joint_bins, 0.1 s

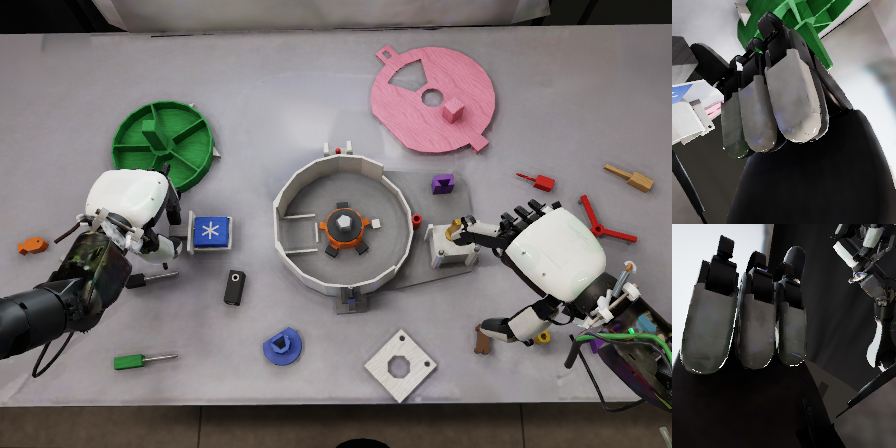R joints -74 -46 47 5 76 -46, 335 -152 123, -7 82 -57, -92 -28 -28, 94, tips 29 130 73, 31 13 84, 25 72 2, 41 69 -11, 56 66 -23. L joints 59 -52 58 -50 -39 77, 424 259 34, 4 -61 -79, 100 6 1, 16, tips 29 -93 71, 31 -55 78, 11 -76 7, 25 -76 -5, 41 -76 -18. Camera 149 -4 856, 33 4 -94, 1 -100 -3

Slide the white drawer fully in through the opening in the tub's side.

128 128 128 128 128 128 255 128 128 128 128 128 128 128 128 128 128 128 128 128 128 128 124 126 125 119 127 138 0 128 128 128 128 128 128 128 128 128 128 128 128 128 128 128
